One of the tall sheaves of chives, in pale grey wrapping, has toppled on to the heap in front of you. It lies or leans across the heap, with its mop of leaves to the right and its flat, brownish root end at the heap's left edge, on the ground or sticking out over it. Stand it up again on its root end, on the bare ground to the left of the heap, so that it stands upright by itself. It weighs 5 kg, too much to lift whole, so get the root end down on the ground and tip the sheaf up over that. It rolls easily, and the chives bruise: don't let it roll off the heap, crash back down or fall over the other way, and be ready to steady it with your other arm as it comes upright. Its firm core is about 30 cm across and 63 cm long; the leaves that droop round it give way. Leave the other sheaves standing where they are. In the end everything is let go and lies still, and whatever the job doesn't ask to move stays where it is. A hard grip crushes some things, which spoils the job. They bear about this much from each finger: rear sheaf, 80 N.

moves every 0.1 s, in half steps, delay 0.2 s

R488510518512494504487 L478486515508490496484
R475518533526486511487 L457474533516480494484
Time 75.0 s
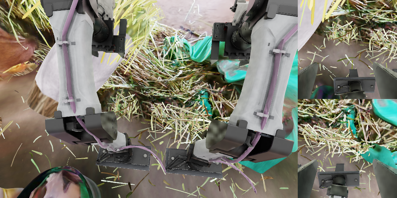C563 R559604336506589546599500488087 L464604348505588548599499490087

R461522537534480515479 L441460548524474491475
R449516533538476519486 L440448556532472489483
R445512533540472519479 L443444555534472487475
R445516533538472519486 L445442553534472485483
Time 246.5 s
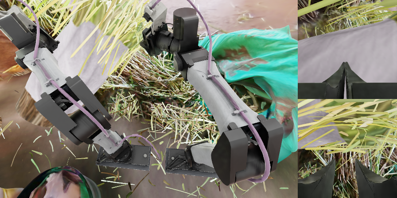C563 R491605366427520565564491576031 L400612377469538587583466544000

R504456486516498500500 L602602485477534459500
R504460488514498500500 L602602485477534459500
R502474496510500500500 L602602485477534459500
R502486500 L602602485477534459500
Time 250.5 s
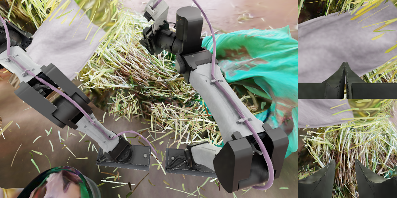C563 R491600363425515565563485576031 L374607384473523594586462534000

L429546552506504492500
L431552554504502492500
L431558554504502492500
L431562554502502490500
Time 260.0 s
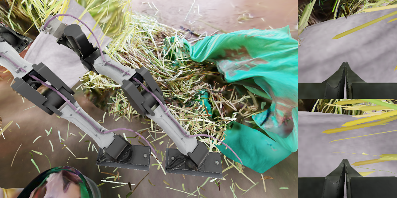C563 R405620398432497573567457560000 L364621391485539591580450534000

R518562512488504490500 L505466522510498504500
R518560512488504490500 L505470520508498502500
R518560512488504490500 L506476518506496500500
R518560512488504490500 L500478516508496502500
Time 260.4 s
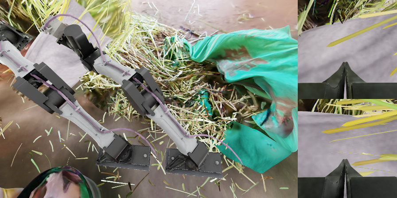C563 R405620398432497573567457560000 L365619395486536592579449532000

R518560512488504490500 L500474516508496504500
R518560512488504490500 L500478514506496502500
R518560512488504490500 L500484508
R518560512488504490500 L496484506
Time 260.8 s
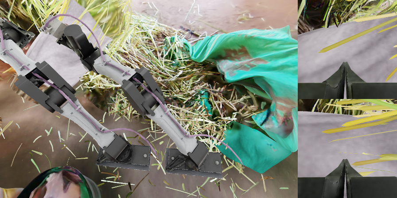C563 R405620398432497573567457560000 L366619397486535593579447532000

R518560512488504490500 L494480502504496504500
R518560512488504490500 L494480500504496506500
R518560512488504490500 L494480500504498506500
R518560512488504490500 L496482500
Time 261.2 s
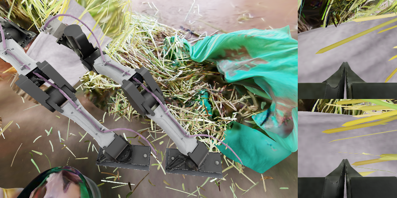C563 R405620398432497573567457560000 L366619398486534593578447532000

R518560512488504490500 L498484498
R518560512486504490500 L498484498
R518560512488504490500 L498484498
R518560512488504490500 L500486498
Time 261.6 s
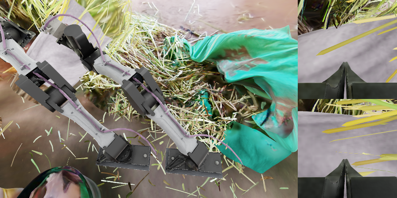C563 R405620398432497573567457560000 L366619398485534593579447532000

R518560512488504490500 L500486498
R518560512488504490500 L500486498
R518560512488504490500 L500488498
R518560512488504490500 L500488498
R518560512488504490500 L500488498
R518560512488504490500 L500488498
R518560512488504490500 L502488498
R518560512488504490500 L500488498
R518560512488504490500 L500490498
R518560512488504490500 L500490498
R518560512488504490500 L502494498
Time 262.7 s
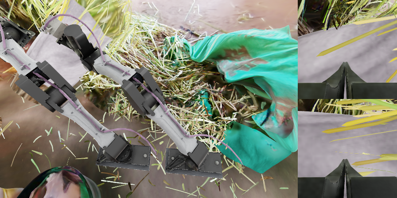C563 R405620398432497573567457560000 L366618398484533593579448532000

R518560512488504490500 L502494498
R518560512488504490500 L502494498
R518560512488504490500 L502494498
R518560512488504490500 L502494498
R518560512488504490500 L488520508498496498500
R518560512488504490500 L473548519494494498500
R518560512488504490500 L461570527492494496500
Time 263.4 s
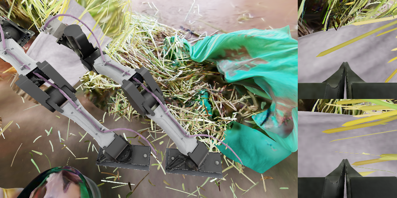C563 R405620398432497573567457560000 L366617398484533593579448532000

R518560512488504490500 L471598527488496492500
R518560512488504490500 L485626524484498484500
R518560512488504490500 L499626520484502484500
R518560512488504490500 L508618518486504484500
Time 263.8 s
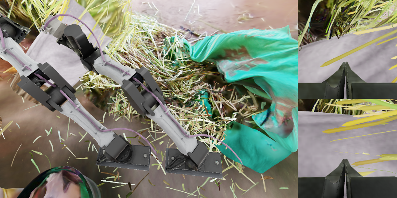C563 R405620398432497573567457560000 L362617400481532593580450534000

R518560512488504490500 L512622518486504484500
R520560513488504490500 L514624516486506482500
R518560512488504490500 L512608514488504484500
R518560512488504490500 L508592512490504486500
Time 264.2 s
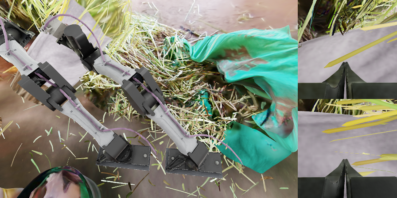C563 R405620398432497573567457560000 L363623402482534592579449534000

R518560512488504490500 L508586510488504486500
R518560512488504490500 L508582510490504486500
R518560512488504490500 L508580510490504486500
R518560512488504490500 L508580510490504488500
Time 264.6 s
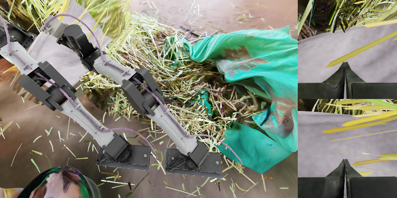C563 R405620398432497573567457560000 L363625402483534592579449534000

R518560512488504490500 L506574508490504488500
R518560512488504490500 L506556506492502492500
R518562512488504490500 L514560504492506488500
R520560513488504490500 L524564505492510486500
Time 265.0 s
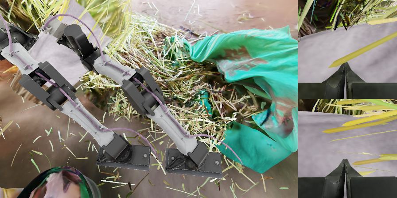C563 R405620398432497573567457561000 L363628402484535592578447534000

R524534501488504490500 L530566505490512484500
R530506489488504490500 L534570505490512482500
R532488483488504490500 L538572505488512482500
R533460479492506494500 L544576505489514480500
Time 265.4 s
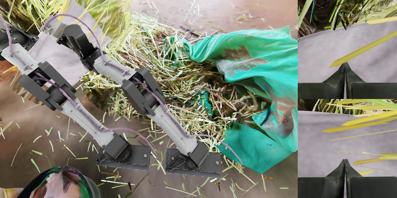C563 R406620397432500573566457562000 L363628402485534593578447532000

R531426473498506500500 L548578505487516478500
R529400469502504506500 L552580505487518476500
R549392463506504510500 L556576497485516478500
R569390456510502514500 L560576490485514480500
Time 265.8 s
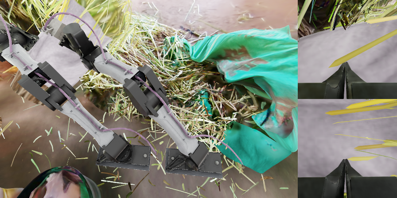C563 R410624394434513574563456564000 L363628402486533593579447531000

R583398450510502514500 L569574480483514480500
R585406450510500514500 L573572472483514480500
R589418454510500512500 L577570468480514481500
R591426458508500512500 L577570468480514481500
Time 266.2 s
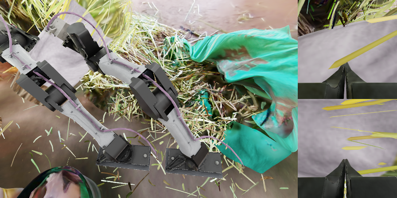C563 R420618387434512574564456563000 L365627399485534593579448532000

R589432456508498512500 L577570470482514484500
R587432454508496512500 L575570470482512484500
R587434454508496512514 L577572468480512483500
R585436456508496512506 L577572466480512481500
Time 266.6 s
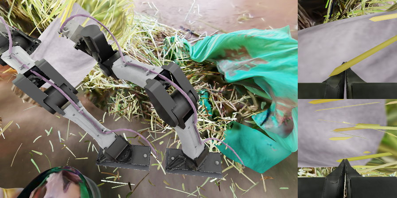C563 R434617381436512575565456562000 L370627394484536592580450533000

R585444460508494514505 L577572466480512483500
R585450462508492514500 L575572468482512484500
R585460466506490514506 L575572466480512483500
R583464466504490514505 L575574464480512481500
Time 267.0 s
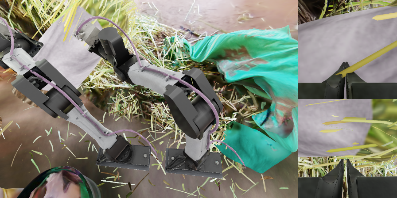C563 R449615376435511575565457562006 L375626388483537591581452534000

R581470466504488514508 L577574460480512481500
R579472468504486514506 L579572458480512481500
R577476470504484514510 L581572456481512479500
R575480472504484514507 L581574456481512479500
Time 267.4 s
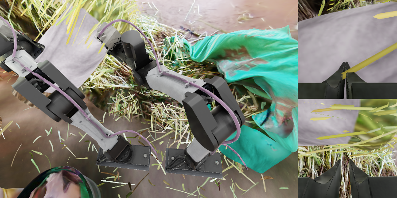C563 R464617374434511574565460564015 L379625383481538590582456536000

R571486472504482514511 L579576458481512479500
R569488472504480514507 L579578456479512479500
R569492472502480514512 L577578456479512479500
R567496472502480514508 L577580454479510479500
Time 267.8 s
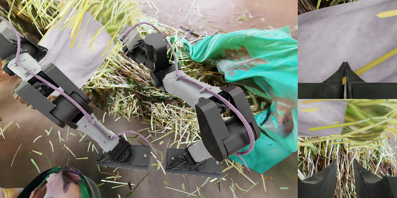C563 R478621373431510572565464567029 L384625378480539590583458537000

R565496474502478514513 L575584454479510479500
R563500474502476514509 L573586454479508479500
R563502476502476512513 L571590454477508479500
R559510476500476512509 L567592454477508479500
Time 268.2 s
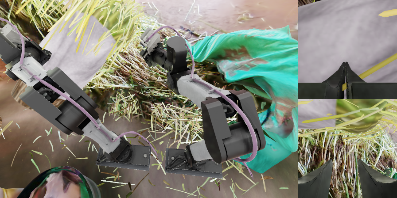C563 R493625373428507569564469570045 L390625373481541589584460536000

R557520475498476510513 L563592456476506481500
R559532478494474510509 L561594456476506483500
R561534478492474510513 L557594455476504483500
R561532478494476510509 L553596455474504485500
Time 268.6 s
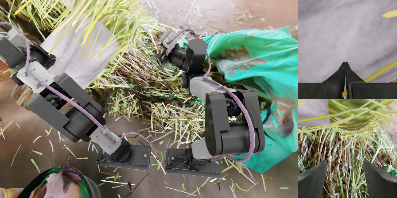C563 R506628373424504565561472574062 L396626367482542589585461536000

R531518475496478506505 L541592467476504485500
R527518475494480506509 L535590469476502487500
R529514479498480506509 L529586471478500489500
R538516485498484506505 L529586469478500489500
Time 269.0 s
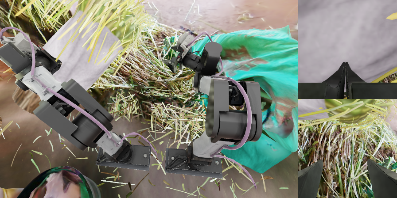C563 R516633373419503559557476579076 L402628363484545588585461535000

R522508487498486504500 L523582475478500489500
R514496488500488504509 L517580478478498489500
R516490492504488502509 L511576480480498491500
R520490495504490502505 L508574482480498493500
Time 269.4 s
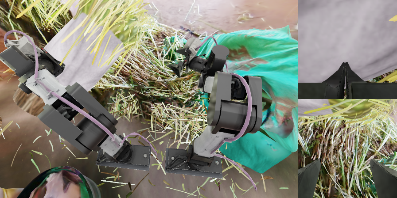C563 R521638372417503556554480582082 L405629361485546588585460535000

R520488499504492502500 L506574482480496493500
R516482498506492500500 L504572482480496495500
R516482500506492500500 L504572482480496495500
R516484500506492500500 L502570482480496495500
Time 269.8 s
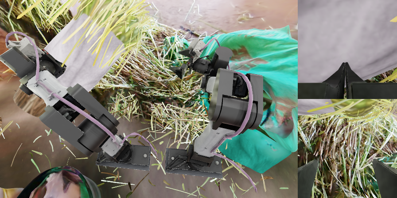C563 R524640371416502554553483583087 L406629360486546588585460535000

R516486500506494500500 L502570482480496495500
R512482500506494500500 L500568484480496495500
R508478502508494500500 L500568484480494495500
R504478502508496500500 L500568484480494495500
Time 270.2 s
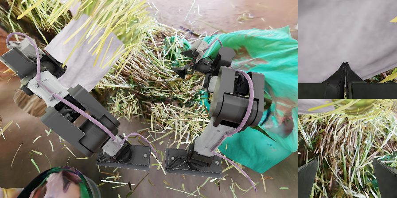C563 R526641371415502553552484584087 L406629360486546588585461534000

R502480502506496500500 L500570484480494495500
R502482500 L500570484480494495500
R502482500 L500570484480494493500
R504482502 L500570484480494493500
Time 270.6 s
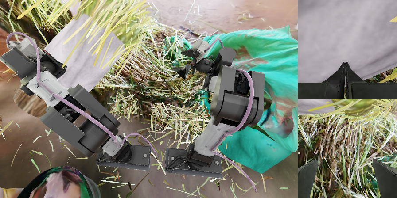C563 R526640371414501552551483584087 L406629359486546588585461534000

R502486502 L500570484480494495500
R502490500 L500570484480494493500
R500494500 L500570484480494493500
R500494500 L500570484480494493500
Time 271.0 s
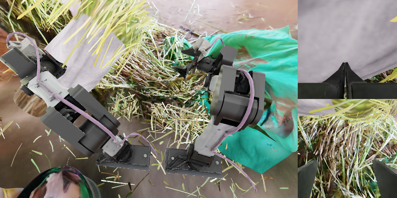C563 R526639371414500551550482585087 L406629359486546588585461534000

R500496500 L500570484480494493500
R500496500 L500570484480494493500
R500496500 L500570484480494493500
L500570484480494493500
L500570484480494493500
L500570484480494493500
L500570484480494493500
L500570484480494493500
L500570484480494493500
L500570484480494493500
L500570484480494493500
L500570484480494493500
L500570484480494493500
L500570484480494493500
L500570484480494493500
L500570484480494493500
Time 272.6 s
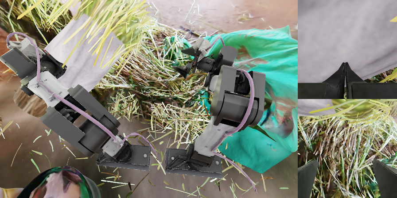C563 R527638371414500551550481585087 L406629359486546588585461534000

L500570484480494493500
L500564484482494496500
L500558482482494496500
L500552482484494496500
L500546482486494496500
L500540482486494498500
L500536482488492498500
L500530482490492498500
L500526482490492498500
L501520480492492498500
L500514482492492500500
L500516482492492498500
L500516482492492498500
L501498468492492498500
L503482452492492498500
L501464444494494500500
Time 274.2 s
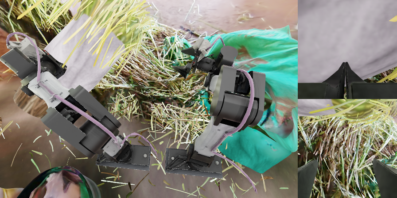C563 R527638371414500551550481585087 L407629359485546587585461535000

L489434448502494510500
L462390483510498518500
L437358520515500522500
L435366552517502520500
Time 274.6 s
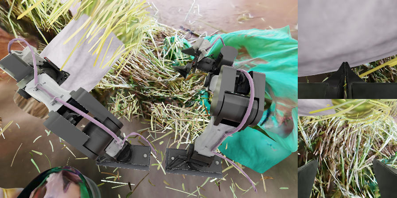C563 R527638371414500551550481585087 L407627352487554583580457541000

L450406561514500510500
L468432561510500502500
L478436569510498500500
L478434575512496502500
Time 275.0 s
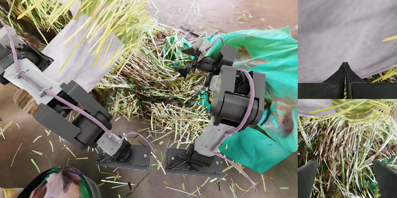C563 R527638371414500551550481585087 L399617361486550586582458538000

L476438573512494504500
L474450575510494504500
L474458577510492504500
L476462577510492504500
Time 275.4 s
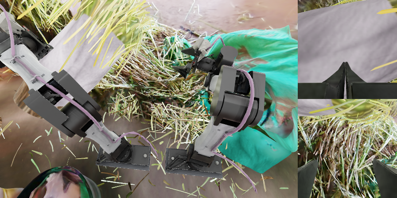C563 R527638371414500551550481585087 L397614374489548587582455535000

L478470577510492504500
L476474575510492506500
L478474569510492506500
L481472550508492506500
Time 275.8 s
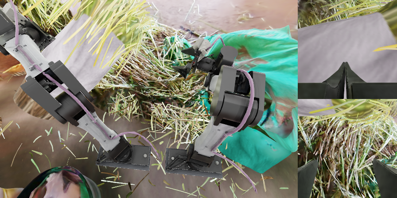C563 R527638371414500551550481585087 L395616388490546588581453534000

L491488530504494504500
L498500516502496502500
L502506508
L502504504502498500500
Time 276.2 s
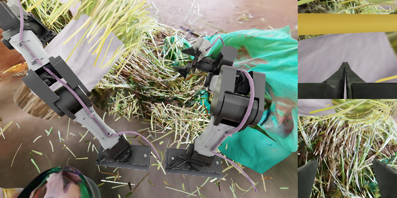C563 R527638371414500551550481585087 L393616395488545589581453534000

L504512500498498498500
L506516498
L508520500496500498500
L510526498
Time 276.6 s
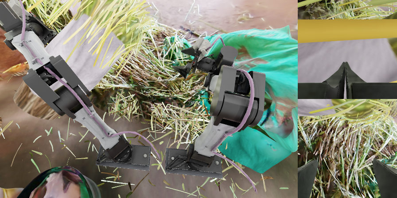C563 R527638371414500551550481585087 L393617396488543589581452534000

L512530498494502496500
L514534498494502494500
L516534496492502494500
L516534496492502494500
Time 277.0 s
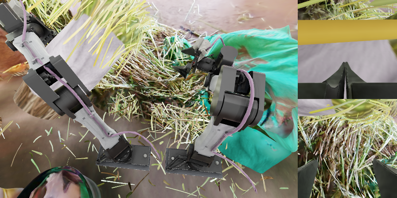C563 R527638371414500551550481585087 L393617396488542590581452533000

L516532496492502494500
L516532496492502494500
L516532494492502494500
L516532494492502496500
L516532494492502494500
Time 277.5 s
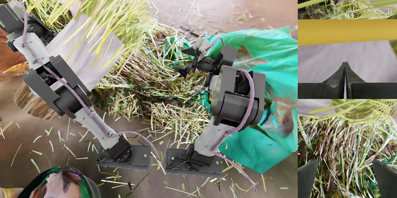C563 R527638371414500551550481585087 L393617396488542590581452533000

L516532494490502494500
L516532494490502494500
L516532494492502494500
L514530494492502494500
L516532494490502494500
L516532494490502494500
L516530494490502494500
L516530494490502494500
L522534497490504492500
L528538497490506490500
L536542497488510488500
L542546497488512486500
L550548495488514484500
L556552493488516482500
L558548486486514482500
L561546478486514484500
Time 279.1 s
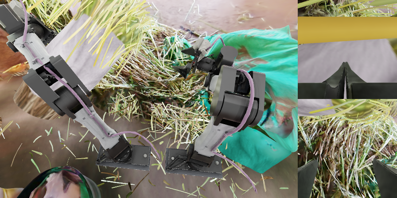C563 R527638371414500551550481585087 L393617396488541590581452533000

L565542468486512484500
L567540458484512486500
L569536448482512484500
L572534442484514484500
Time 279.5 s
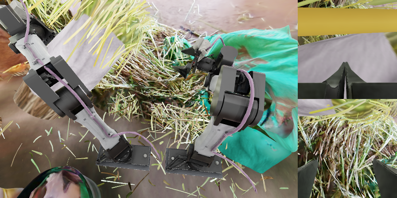C563 R527638371414500551550481585087 L393617395485540591582454534000

L576534438484514484500
L578534436484514484500
L580536434484516484500
L580540438484516482500
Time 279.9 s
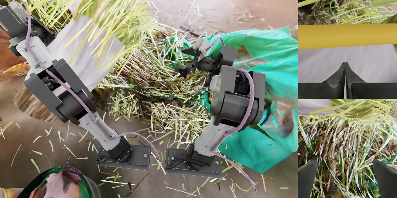C563 R527638371414500551550481585087 L395615390481540590582457537000

L582544440482516482500
L582550442482516482500
L584554442482516482500
L586554442483516480500
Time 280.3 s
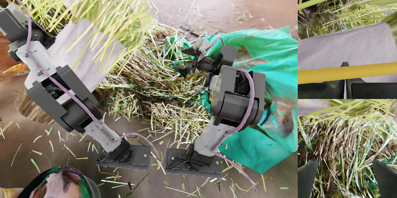C563 R527638371414500551550481585087 L397613382477540589583460540000

L586556440483516480500
L582560442481516479500
L580564442480514481500
L578568442480514481500
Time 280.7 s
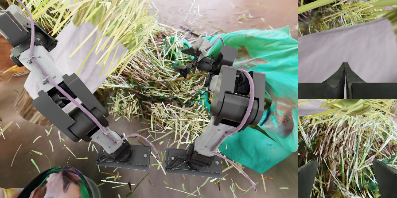C563 R527638371414500551550481585087 L402611376476539589584462540000

L578572442480512481500
L574576442478512481500
L572580444478510483500
L568584444478510483500
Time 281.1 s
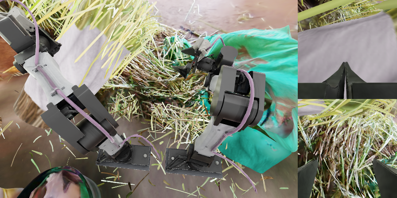C563 R527638371414500551550481585087 L407609370474538589585464540000

L565588446476508483500
L563590448476508483500
L559594448474506483500
L557596447474506485500
